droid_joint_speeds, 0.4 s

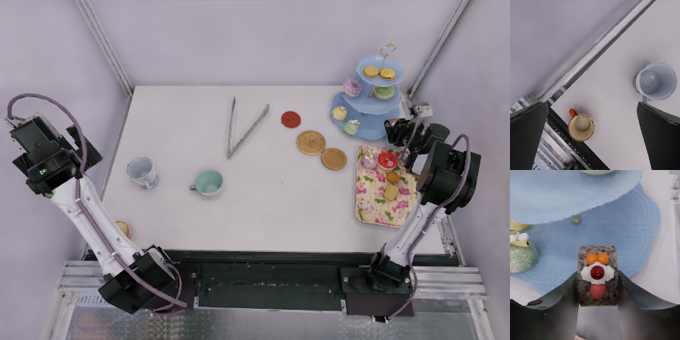R joints -25 117 56 46 -35 -7, 504 -432 78, 96 20 -21, 20 -98 -4, 30. L joints 42 61 78 -56 -4 -3, 198 497 302, 53 57 -63, 73 -69 -1, 86. Camera -178 14 941, 50 3 -86, 3 -100 -2

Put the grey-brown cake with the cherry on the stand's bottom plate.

[0.06, 0.19, 0.14, 0.06, 0.05, 0.01, 0.87, 0.00, 0.00, 0.00, 0.00, 0.00, 0.00, 0.00]
